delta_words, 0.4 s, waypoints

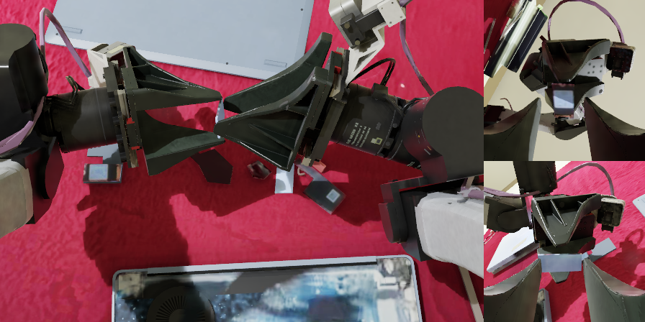R -20 556 256, -95 -14 28, 16 56 81, 42. L -45 566 256, 96 12 24, -4 -81 58, 44. Camera 702, -2 94 35, 100 2 0

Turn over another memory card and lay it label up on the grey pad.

R up 2 tipaway 1 close 12 L down 2 tipaway 0 close 4
